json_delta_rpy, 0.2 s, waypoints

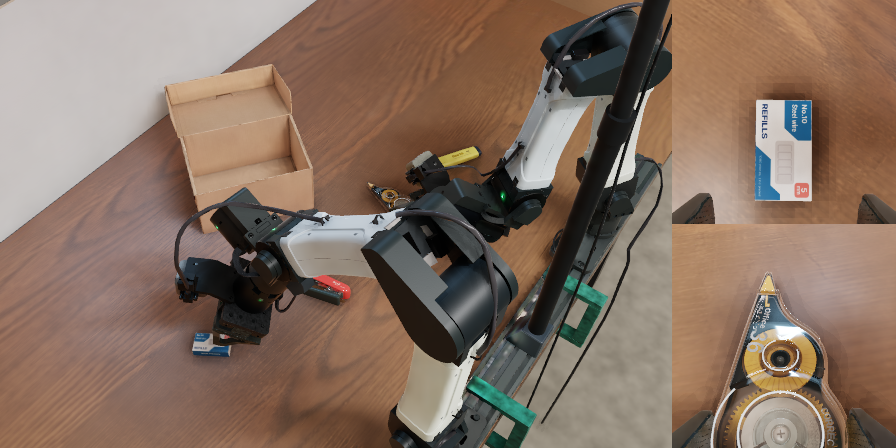R 273 -101 18, 85 -12 -51, -16 -99 -3, 47. L 334 270 68, 42 28 -86, 56 -83 0, 53. Camera -117 601 956, 38 -50 -78, -80 -61 0

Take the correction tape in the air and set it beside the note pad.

{"right": {"position": {"x": -5.7, "y": -9.6, "z": -5.0}, "rotation": {"roll": -1.9, "pitch": 0.0, "yaw": -0.6}, "grip": 0.03}, "left": {"position": {"x": -1.2, "y": 0.9, "z": 0.6}, "rotation": {"roll": 0.8, "pitch": -0.1, "yaw": 0.3}, "grip": 0.57}}
